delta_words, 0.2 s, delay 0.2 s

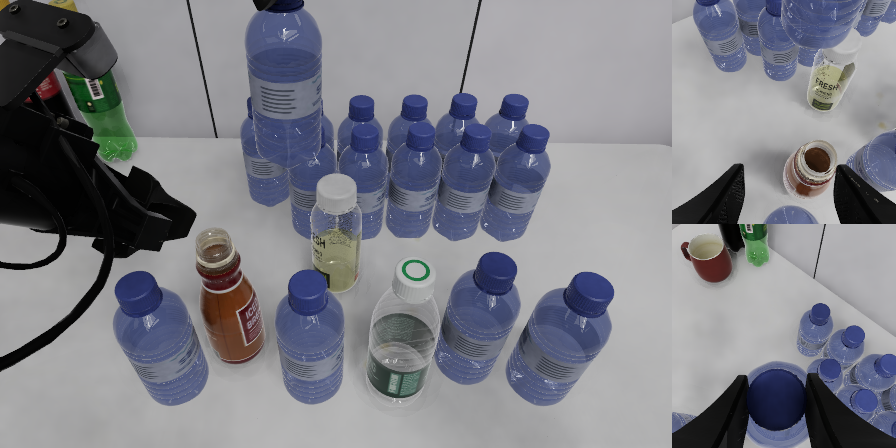R -38 102 353, -47 71 52, 75 0 66, 29. L -138 232 257, 38 75 55, 84 -2 -54, 52. Camera 440, 0 70 72, 100 -1 0

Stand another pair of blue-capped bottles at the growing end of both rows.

R left 44 down 40 away 24 tipnear 2 ccw 2 tipright 1 close 20 L left 8 up 3 near 11 tipaway 1 cw 1 tipleft 1 open 1
